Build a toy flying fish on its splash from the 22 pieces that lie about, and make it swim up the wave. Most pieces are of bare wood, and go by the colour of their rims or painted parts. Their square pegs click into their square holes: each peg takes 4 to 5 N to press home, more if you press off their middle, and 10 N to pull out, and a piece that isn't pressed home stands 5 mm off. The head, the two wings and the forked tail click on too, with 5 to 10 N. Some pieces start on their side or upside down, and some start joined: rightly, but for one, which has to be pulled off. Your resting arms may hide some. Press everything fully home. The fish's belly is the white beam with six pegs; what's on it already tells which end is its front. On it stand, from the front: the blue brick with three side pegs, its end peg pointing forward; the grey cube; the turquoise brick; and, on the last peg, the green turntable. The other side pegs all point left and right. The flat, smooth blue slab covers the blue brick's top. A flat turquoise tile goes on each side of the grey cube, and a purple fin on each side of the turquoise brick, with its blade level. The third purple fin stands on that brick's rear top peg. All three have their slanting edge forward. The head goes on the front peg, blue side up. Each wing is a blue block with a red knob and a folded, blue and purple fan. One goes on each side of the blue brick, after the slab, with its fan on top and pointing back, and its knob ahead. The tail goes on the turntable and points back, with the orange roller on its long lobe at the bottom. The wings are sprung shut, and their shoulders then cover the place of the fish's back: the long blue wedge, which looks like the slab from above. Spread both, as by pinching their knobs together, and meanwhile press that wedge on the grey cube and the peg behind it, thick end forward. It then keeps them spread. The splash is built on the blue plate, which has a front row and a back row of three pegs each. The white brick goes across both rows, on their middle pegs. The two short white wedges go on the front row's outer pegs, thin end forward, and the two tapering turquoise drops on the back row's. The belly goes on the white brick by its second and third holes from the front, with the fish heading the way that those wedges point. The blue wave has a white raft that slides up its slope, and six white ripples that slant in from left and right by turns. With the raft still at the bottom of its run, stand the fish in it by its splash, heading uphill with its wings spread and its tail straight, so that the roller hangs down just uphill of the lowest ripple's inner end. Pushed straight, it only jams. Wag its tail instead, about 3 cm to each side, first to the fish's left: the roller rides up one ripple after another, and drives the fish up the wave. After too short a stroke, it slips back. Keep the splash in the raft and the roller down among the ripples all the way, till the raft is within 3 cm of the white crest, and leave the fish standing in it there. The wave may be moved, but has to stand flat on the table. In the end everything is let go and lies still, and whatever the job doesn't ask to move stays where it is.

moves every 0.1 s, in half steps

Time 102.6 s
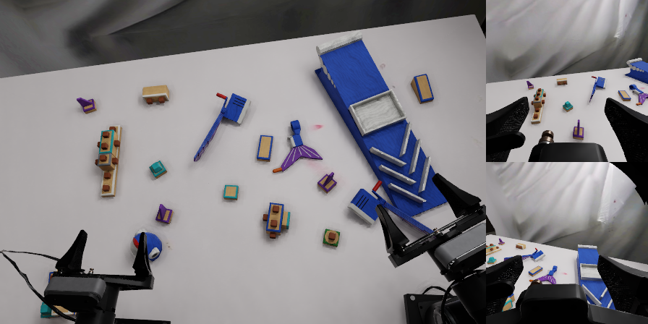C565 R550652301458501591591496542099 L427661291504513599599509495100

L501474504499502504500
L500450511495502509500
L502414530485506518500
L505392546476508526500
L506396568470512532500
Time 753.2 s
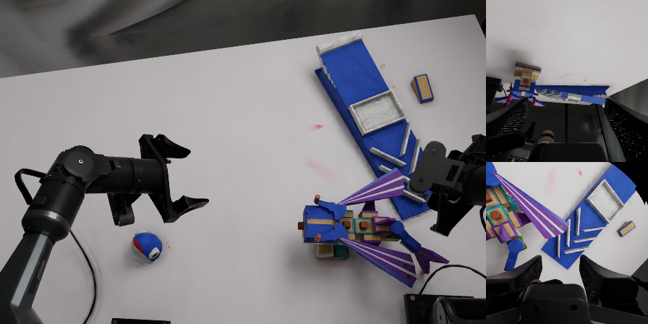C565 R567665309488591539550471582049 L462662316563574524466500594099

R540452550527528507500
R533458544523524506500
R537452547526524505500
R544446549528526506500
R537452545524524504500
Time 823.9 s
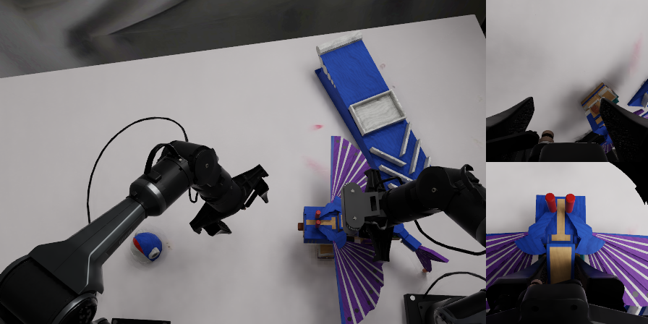C565 R532687297457590503506500600031 L483682303529596493581480556086

L478510496502512507500
L484508497501508504500
L489504496
L491504495
L491504495
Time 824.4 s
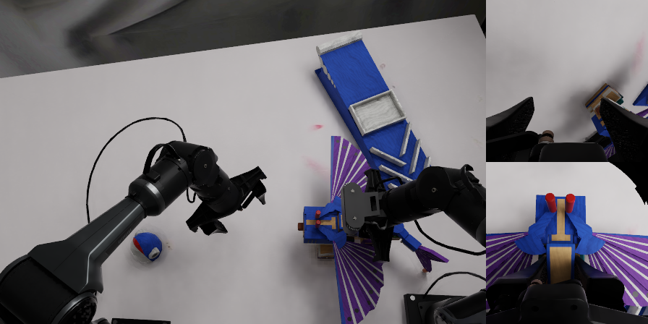C565 R532687297457590503506500600031 L482682303527596493583480552086

L491504495
L491504495
L491504495
L493502495
L494500498
hold
L481508500502514507500
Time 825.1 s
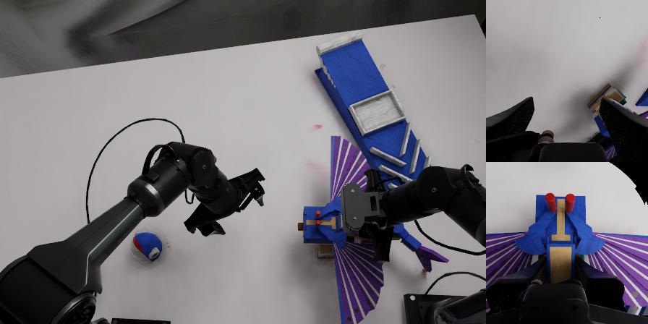C565 R532687297457590503506500600031 L481683303527596492583481552086

L461516501505528510500
L447522500505540515500
L443524499507544517500
L443522499505546517500
L443520499503546516500
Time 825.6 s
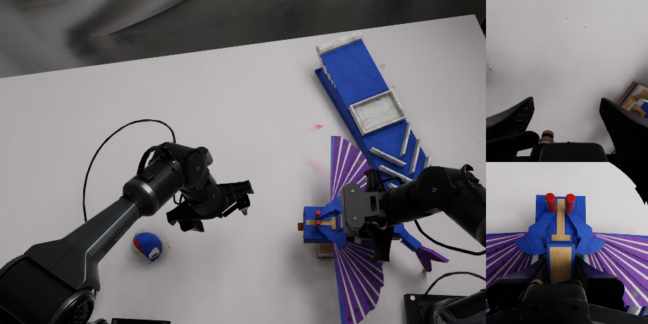C565 R532687297457590503506500600031 L470686303515598490596488526086

L442520497501546515500
L442520497499546515500
L443520495497548514500
L443518495497548514500
L443518495495548513500
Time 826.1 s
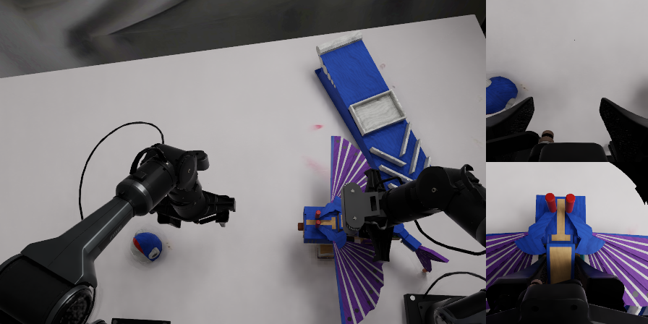C565 R532687297457590503506500600031 L459690302502599487600497493086

L443518495495546513500
L443518493493546514500
L443518493491546514500
L444518491489546513500
L444520491487546512500
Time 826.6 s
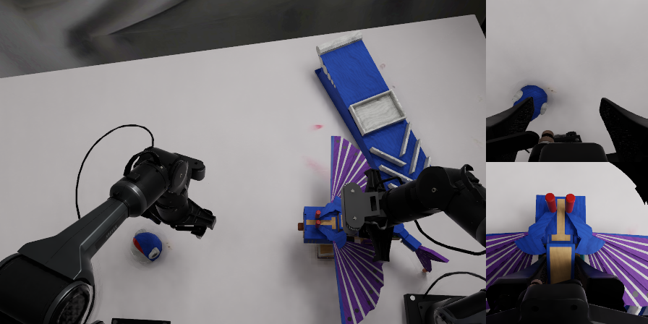C565 R532687297457590503506500600031 L447692301489598485592504461086

L445522489485546512500
L445524489485546512500
L446524490483546511500
L451524489483542511500
L464520494487530508500
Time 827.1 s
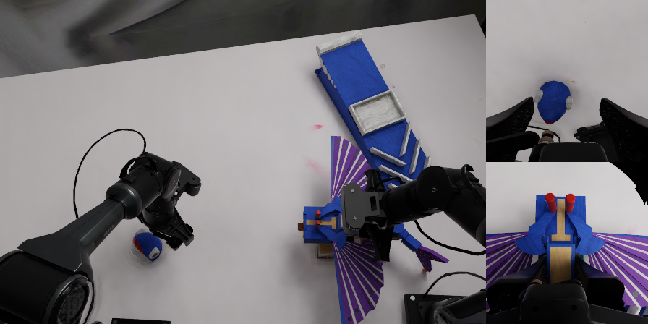C565 R532687297457590503506500600031 L437695299477596481575505434086

L470518494487524506500
L474516495490522505500
L477516494490520505500
L479516495490518505500
L484516497492516504500
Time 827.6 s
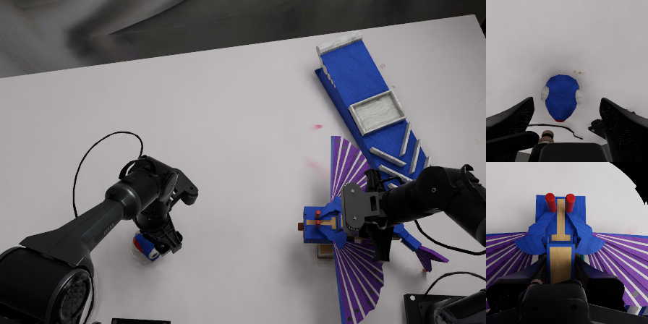C565 R532687297457590503506500600031 L432697298472594479565503424086

L484516498492514504500
L484516498492514504500
L484516498492514504500
L490514499495510502500
L496512499496504501500
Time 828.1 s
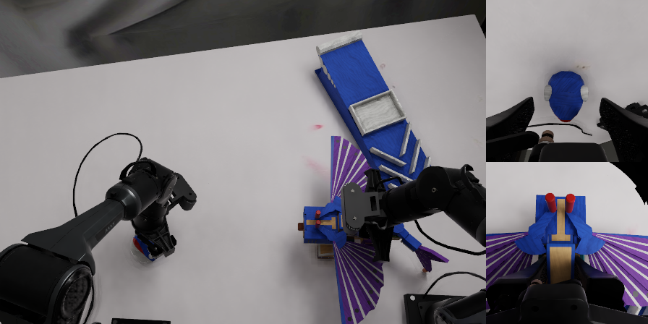C565 R532687297457590503506500600031 L429698298468592478559501419086

L498510499
L500508500
L500508500
L500508500
L500508500
L502508501
L502508501
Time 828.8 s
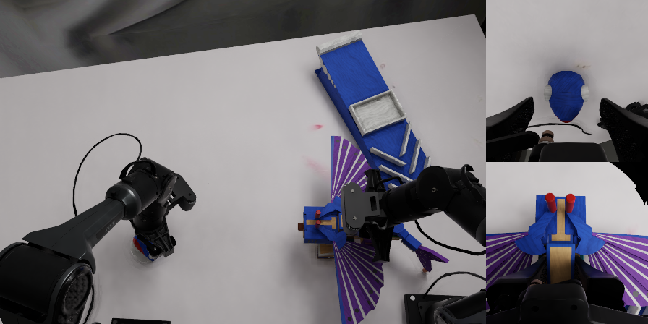C565 R532687297457590503506500600031 L429699297468592478558501419086

L502506501
L502506501
L502506501
L502504501
hold
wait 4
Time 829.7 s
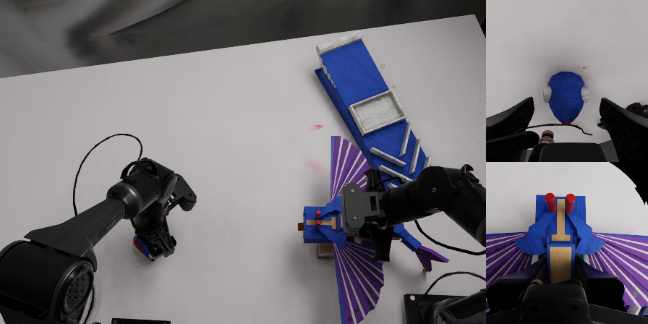C565 R532687297457590503506500600031 L429699297468592477558500419086

hold
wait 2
L497512497
L491522495
L488532492499498502500
L484532490
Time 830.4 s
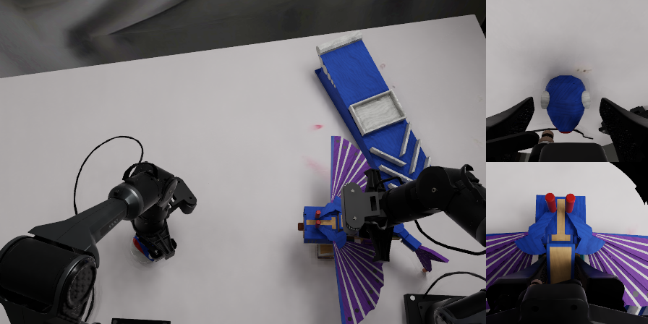C565 R532687297457590503506500600031 L428703297469592477558499419086

L487522493
L489518496501496503500
L489516496
L489516494
L491512495
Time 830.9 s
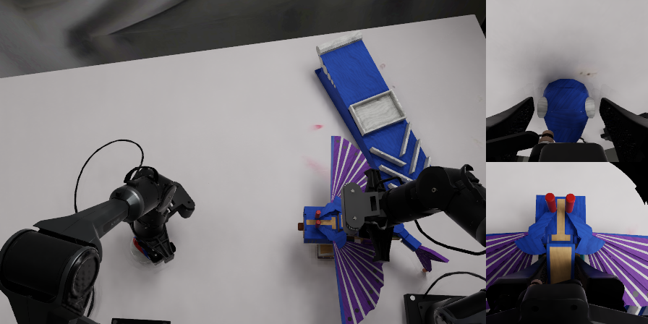C565 R532687297457590503506500600031 L426707296469592477559500420086

L491512495
L491514497499498502500
L491510497
L493508495
L493508495
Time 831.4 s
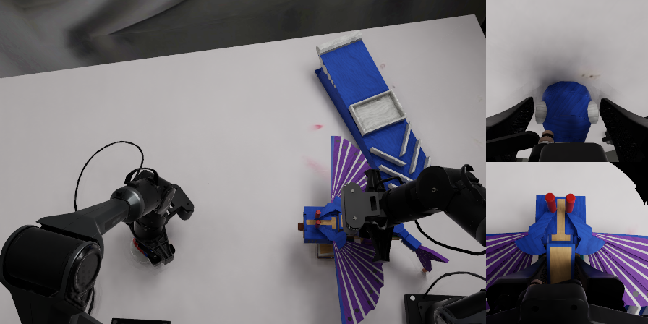C565 R532687297457590503506500600031 L426709295469592476560500420086

L495506496
L494504498
L494500498
L494500498
L496500499
L497500497
L497500497
L496500499
L496500499
L496500499
L496500499
L496500499
hold
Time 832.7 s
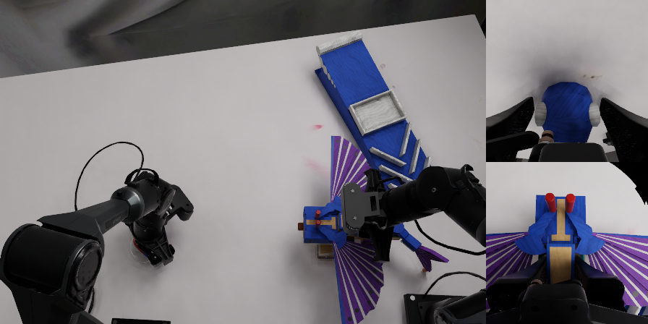C565 R532687297457590503506500600031 L425710295468592476560500420086

hold
hold
hold
hold
L501500498499498502460
L501500498500498500460
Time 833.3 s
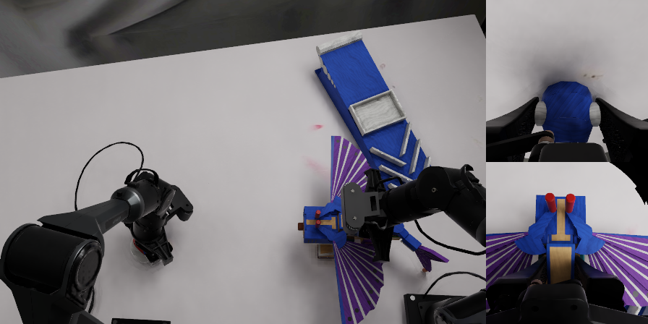C565 R532687297457590503506500600031 L425710295468592476561500420069

L500500500500500500460
L500500500500500500460
L500500500500500500460
L500500500500500500460
L500484500
L500468500
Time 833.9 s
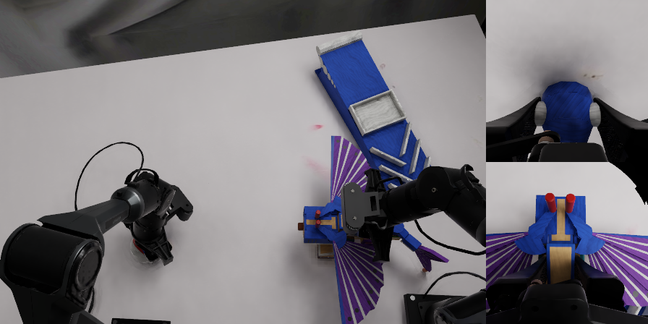C565 R532687297457590503506500600031 L425709295468591476561500421066

L501456498
L502446501
L507458511507504498490
L511470517516508497490
L517480525527516495490
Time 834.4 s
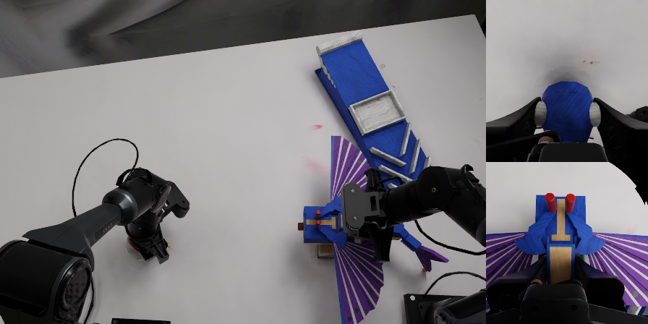C565 R532687297457590503506500600031 L424703295467592480560503420066

L523482531536522494490
L529484538543524492490
L532482541546524489490
L537482545545524486490
L539482546546524484490
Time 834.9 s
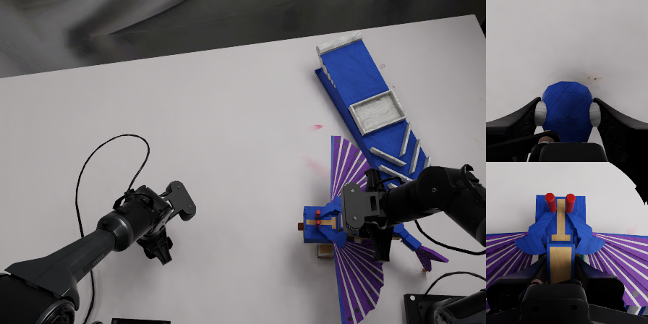C565 R532687297457590503506500600031 L429701301472595510548523415066

L545482546545526482490
L552482546543526479490
L559482544540526476490
L563480543539526473490
L569482539537526468490
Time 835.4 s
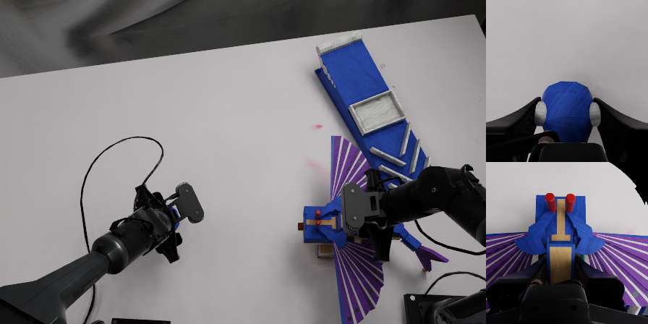C565 R532687297457590503506500600031 L438701309488592537538538416066

L575482535535528466490
L581484529530528462490
L584484525527528461490
L588482520521528459490
L590484515517528457490
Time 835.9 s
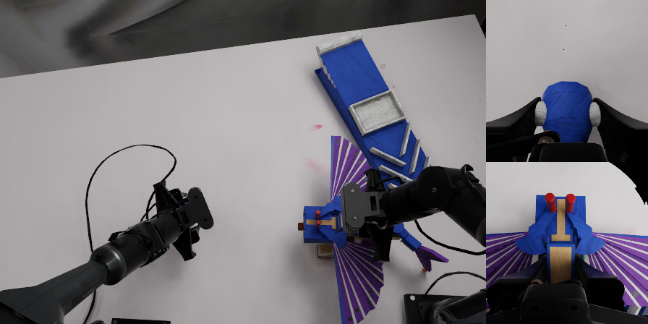C565 R532687297457590503506500600031 L453700313518584551532544416066

L593484507509528456490
L594484503505528455490
L597480496501530456490
L598474494501532456490
L594468491496530456490
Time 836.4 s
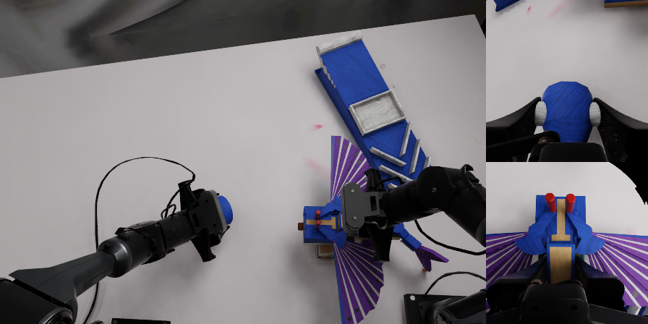C565 R532686297457590503506500600031 L470699311550575544526535410066

L594462491496530456490
L589462487494528458490
L584462485492528457490
L579464481487530457490
L574466477484530461490
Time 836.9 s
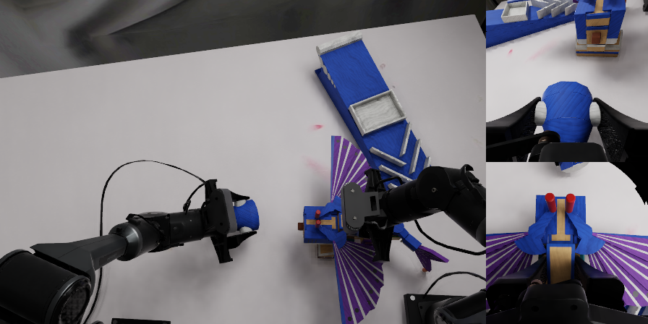C565 R532686297457590503506500600031 L486696306575561525515521403066

L567468473482530462490
L559472472480528466490
L541474480486520474490
L535478485488516479490
L532480486490514481490
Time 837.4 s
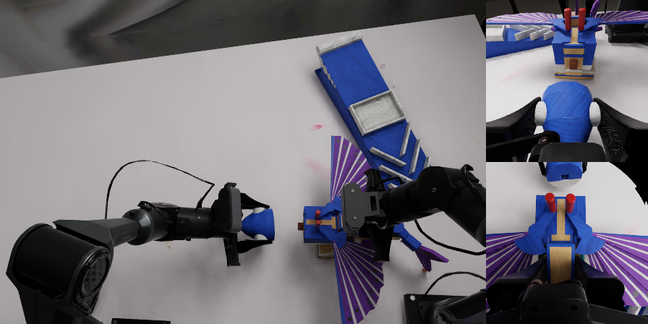C565 R532686297457590503506500600031 L494694301586550506503507400066

L532480488490514481490
L529480489491514482490
L524480492495510485490
L525482496498508489490
L526482499499506491490
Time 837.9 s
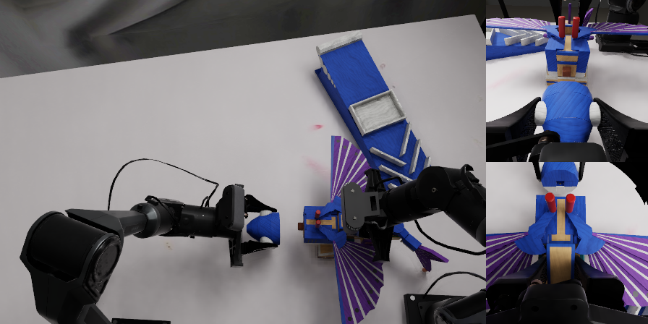C565 R532686297457590503506500600031 L497694299589545498498499400066

L530482500501504492490
L528482499501504492490
L523482500501502492490
L518482504501500492490
L515480505503500492490
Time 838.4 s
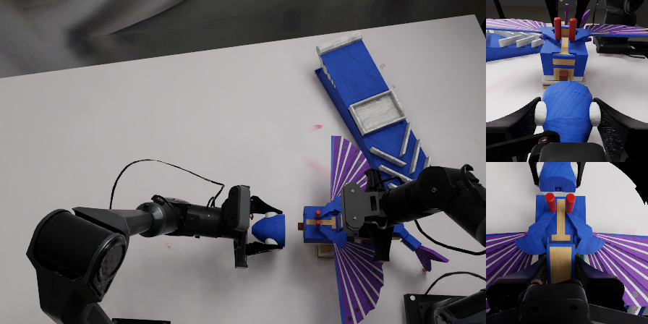C565 R532686297457590503506500600031 L500694298590544495495498400066

L513482507503500492490
L513482507503500492490
L513480507503500492490
L513480507503500492490
L513480507503500492490
L513480507503500492490
L513480507503500492490
L511484504503500492490
L508488503
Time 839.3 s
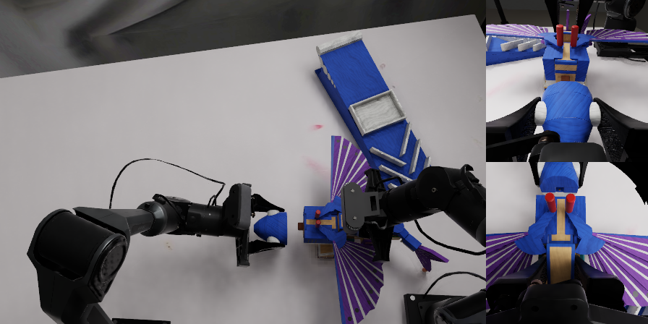C565 R532686297457590503506500600031 L501693298591542496496498400066

L504492501
L502496501
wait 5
L506498502504502495490
L507500505506504489490
L511500504503504491490
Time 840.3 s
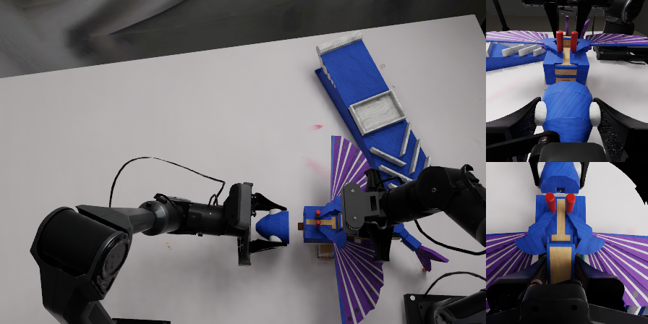C565 R532686297457590503506500600031 L502692299592538495495500400066

L514502503502502494490
L516502502
L519502500
L513502500
L504504501
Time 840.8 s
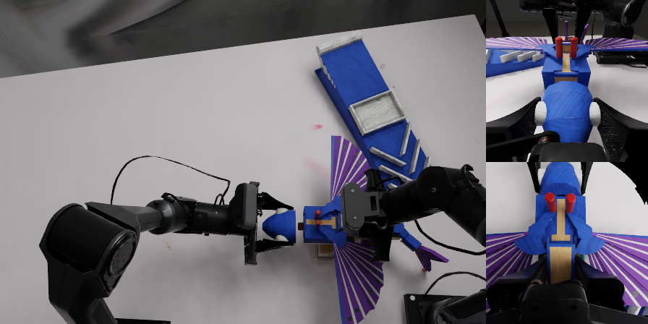C565 R532686297457590503506500600031 L505691299593536495494501400066

L499506502
L499506502
L499506502
L499506502
L497506501
L497506501
L499506502
L499506502
L497506501
L497506501
L497506501
L497506501
L495506502
L491504501
L492504504500498513490
L495502502500498525490
L495500502498498523490
L497496501500500513490
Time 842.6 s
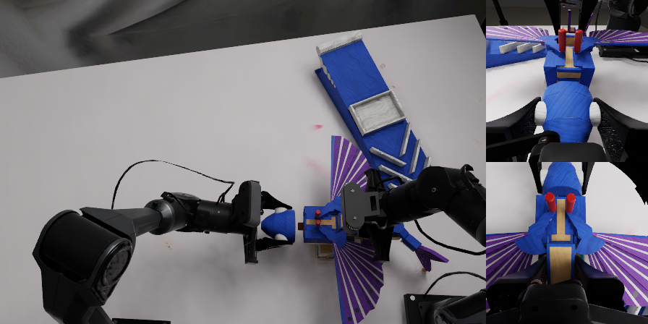C565 R532686297457590503506500600031 L505693299589545495495499400066

L498496499
L501494498
L501494498
L500494500
L500492500
L500492500
L500494500
L500494500
L500492500
L500492500
L500494500
L503492499504502499490
L505490498506500496490
L507490498505500498490
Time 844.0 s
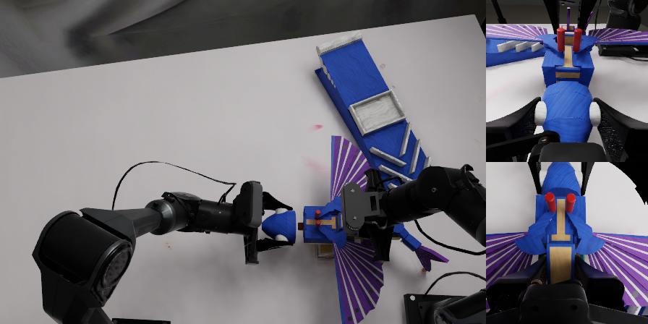C565 R532686297457590503506500600031 L505693299589545495495500400066

L509492499
L508494496
L509494499
L506494502
L503494503
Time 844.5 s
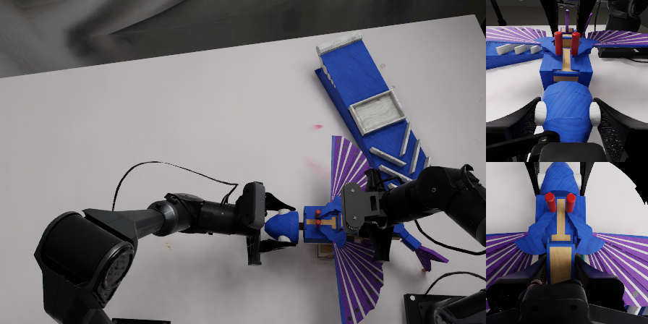C565 R532687297457590503507500600031 L506693298589545495495500400066

L503494503
L503494503
L504494501
L504494501
L503494503
L504494501
L504494501
L504494501
L502494501
L502494501
L502494501
L497492503504502495490
L492490506503504491490
L492490506503504491490
L495490502500502494490
L497496503
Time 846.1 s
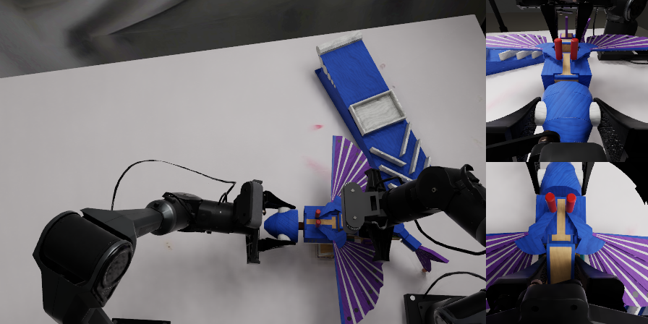C565 R532687297457590503507500600031 L506691299591542495493502400066

L499500502
L499498502
L502500501
L502500501
L502502501
L503504499
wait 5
L496506499497502497490
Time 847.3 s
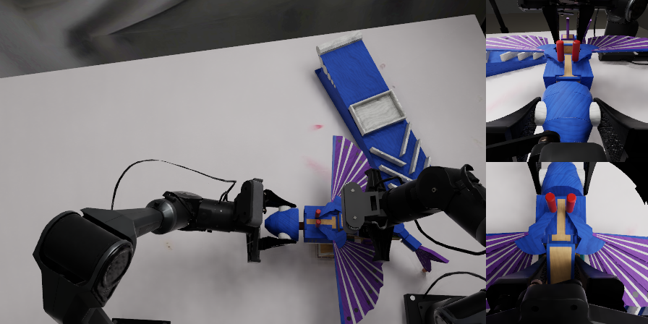C565 R533687298457590503507500600031 L507691300591542495494502400066

L490508499496502494490
L490508499496502494490
L492504499
L494502500
L494502500
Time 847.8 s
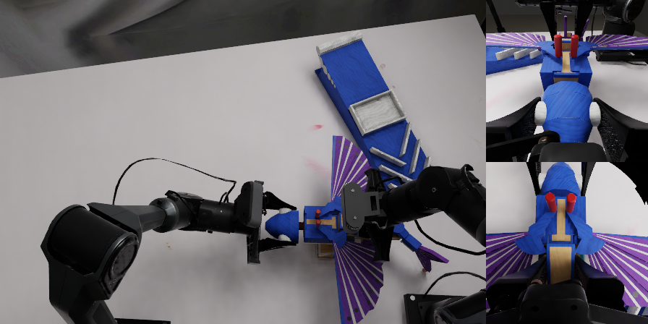C565 R533687297457590503507500600031 L507692299591540493492500400066

L496504499
L498502499
L500502500
L499500502
L499498502
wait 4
L493498502
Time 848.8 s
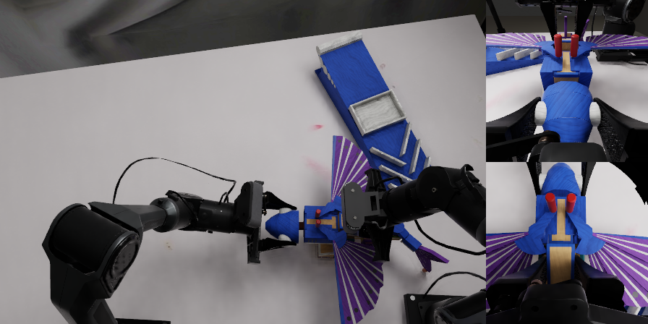C565 R533687298457590503507500600031 L507692299592539493492501400066

L487498502
L489496502
L490494503
L495492502
L497490503
L499490502
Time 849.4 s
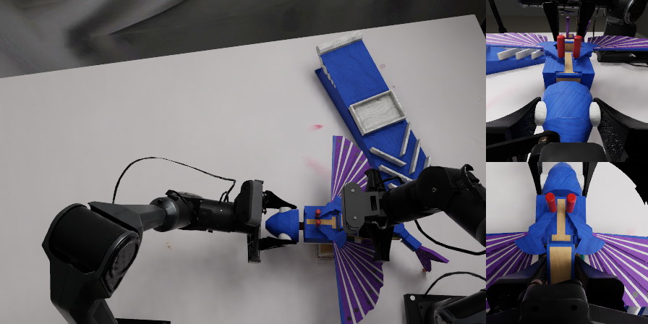C565 R533687298457590503507500600031 L507692299592539493493500400066

L500492500
L498496499
L498498499
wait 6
R498498499 L503496499
R496498501 L507496498
R492496499501502503490 L510496495503502499490
R489496500 L512494496
R487496500 L517492495
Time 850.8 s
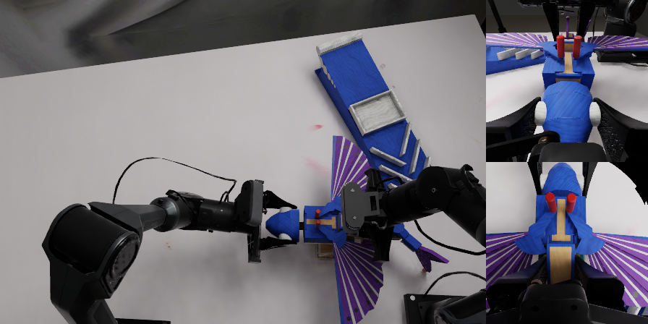C565 R532686297457590503507500600031 L507692299592539493493500400066

R484494497499500504490 L520492492501502496490
R482494498 L522490491
R480492497500500506490 L527490490502504494490
R477492498499500508490 L529488489502504494490
R475492498499500508490 L534486489502506494490
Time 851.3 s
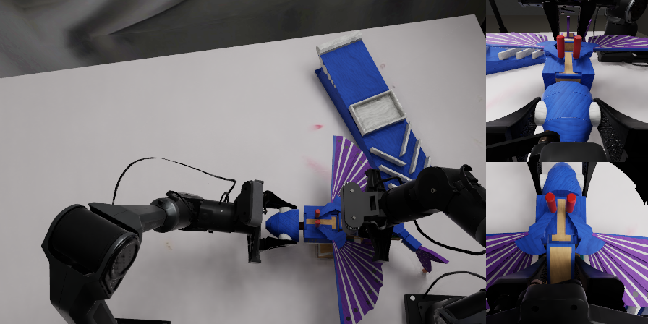C565 R532686297457590503507500600031 L507692299592540494493500400066

R475492498499500508490 L534486489502506494490
R475492498499500508490 L532488488502506494490
R475492498499500508490 L532488488502506494490
R475492498499500508490 L532486488502506494490
R475492498499500508490 L532486488502506494490
R475492498499500508490 L532488488502506494490
R475492498499500508490 L532488488502506494490
R475492498499500508490 L532488488502506494490
R475492498499500508490 L532486488502506494490
R475492498499500508490 L532486488502506494490
R475492498499500508490 L532488488502506494490
R475492498499500508490 L532488488502506494490
R475492498499500508490 L532488488502506494490
R473490499499500508490 L532486488502506494490
R469490498499502508490 L532488488502506494490
R466490499499502510490 L532488488502506494490
R464488500499502510490 L532486488502506494490
R465490498500500511490 L532486488502506494490
R465490498500500511490 L532486488502506494490
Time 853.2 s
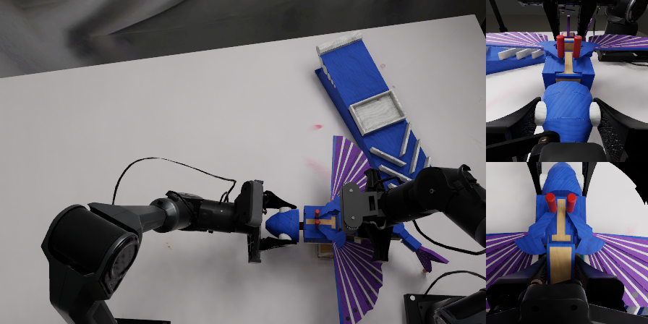C565 R532686297458591503507500600031 L507692299592540494493500400066

R465490498500500511490 L534486489502506494490
R465490498500500511490 L534486489502506494490
R465490498500500511490 L532486488502506494490
R465490498500500513490 L534486489502506494490
R465490498500500513490 L534486489502506494490
R466490499500500511490 L534486489502506494490
R466490499500500511490 L534486489503506492490
R465490498500500513490 L534486489502506494490
R465490498500500513490 L534486489502506494490
R466490499500500511490 L532486488502506494490
R466490499500500511490 L534486489502506494490
R465490498500500513490 L534486489502506494490
R464490500500500513490 L534486489502506494490
R464490500500500513490 L534486489502506494490
R464490500500500513490 L534486489500506494490
R465490498500500513490 L534486489502506494490
R465490498500500513490 L534486489502506494490
R464490500500500513490 L532486488502506494490
R464490500500500513490 L534486489500506494490
R465490498500500513490 L534486489502506494490
R464490500500500513490 L534486489502506494490
R464490500500500513490 L534486489502506494490
R464490500500500513490 L534486489500506494490
R464490500500500513490 L532486488500506494490
R465490498500500513490 L534486489502506494490
R465490498500500513490 L534486489503506492490
R471492498499500510490 L527488488502506494490
R477494498499500508490 L522490491502504494490
R484496498500500506490 L518492491501504496490
R488496498500498506490 L515492493
R491498497 L513494494
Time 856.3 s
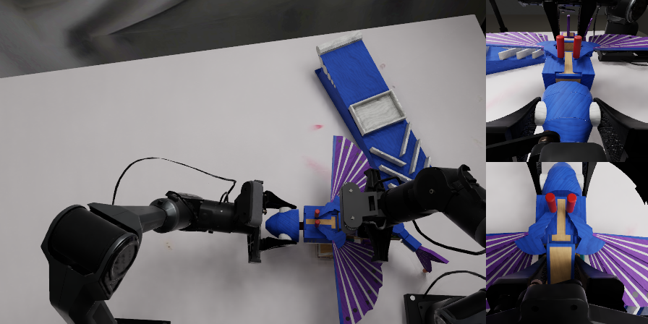C565 R532686297458591503507500600030 L507692299592540494494501400066

R495500496501498504490 L510494495
R501500496 L505496498501502498490
R503500497499498502490 L503496499
R501500496 L503498499
L503498499
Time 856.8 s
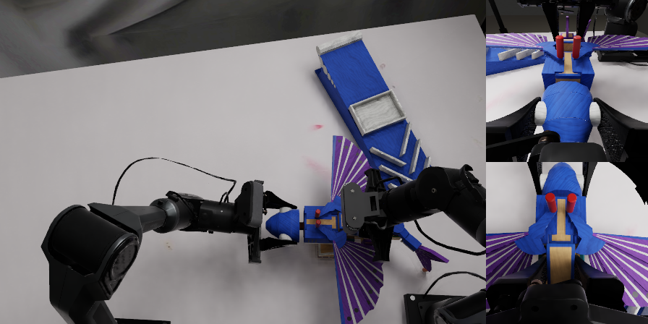C565 R532686298457590503506500600030 L507692299592540494493501400066

L503496499
L503496499
L503498499
L503498499
L503498499
L503498499
L503498499
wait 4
R496500499 L507496498
R494498500499502502490 L512496496
R489496500 L515494495499502497490
R487496500 L519492494
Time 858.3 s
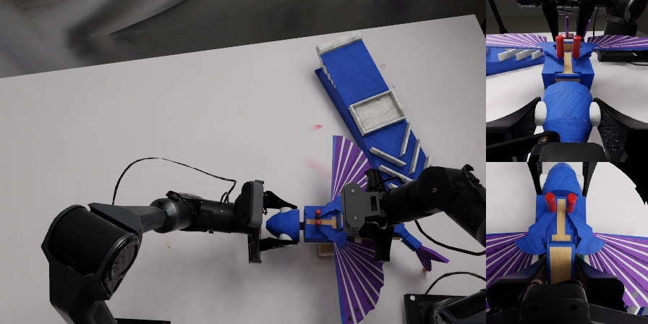C565 R533686298457590503506500600031 L507692299592540494493501400066

R483494500501502504490 L522492493499502496490
R478494501 L525490490499504496490
R475492500500500506490 L527488488500504494490
R473492499499500508490 L532488486500504494490
R473492499499500508490 L532488486500506494490
